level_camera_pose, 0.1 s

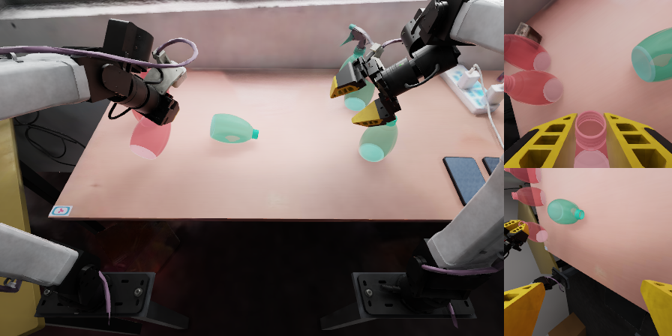R 202 364 428, -72 69 7, 69 72 -2, 94. L -215 397 468, 7 78 62, 84 29 -45, 24. Camera 545, -1 81 59, 100 1 0
R550591357428569507569572498094 L446599367507578562584529455024

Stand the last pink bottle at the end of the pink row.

R545589360424564513564571529094 L445592371521563575587523456020
